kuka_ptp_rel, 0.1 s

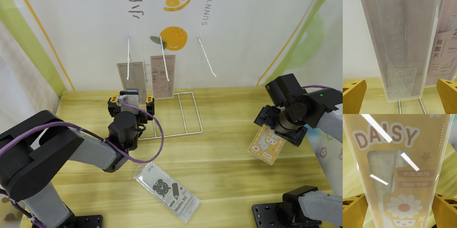R joints 15 68 54 -62 19 53, 233 -322 147, 30 -25 -92, -64 -77 0, 83. L joints -42 102 30 68 -39 -2, 376 137 152, 100 -4 -7, -4 -100 -2, 93. Camera -73 52 709, 56 -6 -83, -7 -100 3

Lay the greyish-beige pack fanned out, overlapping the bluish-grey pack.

R: GRIP(65.3)
L: PTP_REL {A1 0.01, A2 0.03, A3 0.01, A4 0.02, A5 -0.03, A6 0.12}
